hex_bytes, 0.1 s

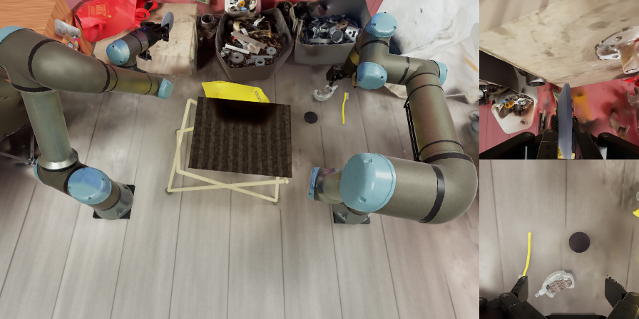R 403 851 682, 1 99 14, -100 0 2, 88. L -304 867 994, 36 36 86, -90 -10 42, 15. Camera 1104, 2 92 40, 100 -2 0

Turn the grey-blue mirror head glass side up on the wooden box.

8028618DD7F784380100080D80886E80883C9FEFFF
